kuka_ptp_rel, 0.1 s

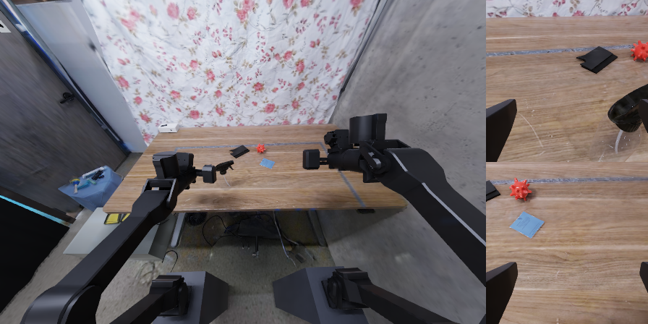R joints 1 70 73 -44 0 1, 352 -248 273, 75 1 -66, 0 -100 -1, 86. L joints -2 69 46 -2 9 1, 388 210 214, 89 -19 -43, -18 -98 6, 86. Camera 8 37 621, 70 -1 -72, -3 -100 -2

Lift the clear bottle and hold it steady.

L: PTP_REL {A1 -0.07, A2 0.05, A3 -3.89, A4 5.76, A5 1.52, A6 0.27}
